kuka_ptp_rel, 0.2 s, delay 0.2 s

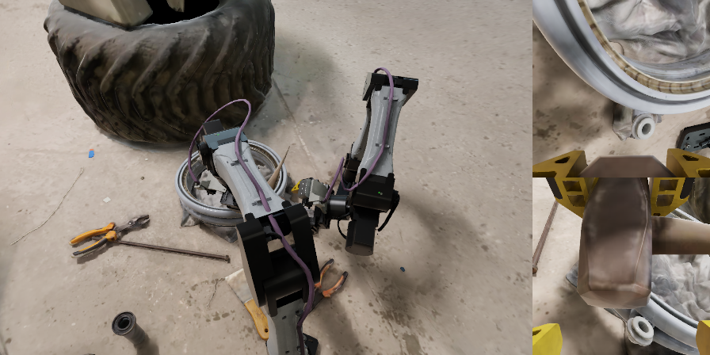R joints 98 96 61 -67 69 83, 116 -27 163, 94 6 -35, 18 -93 32, 69. L joints -45 104 95 -72 19 -52, 222 -2 168, -13 -33 -93, 11 -94 32, 41. Camera 8 420 799, 25 -60 -76, -92 -38 0

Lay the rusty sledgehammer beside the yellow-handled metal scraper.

R: PTP_REL {A1 3.73, A2 2.19, A3 1.19, A4 -5.30, A5 -1.81, A6 7.31}
R: GRIP(69.6)
L: PTP_REL {A1 2.26, A2 1.27, A3 2.02, A4 -4.10, A5 -1.95, A6 10.77}
L: GRIP(0.0)
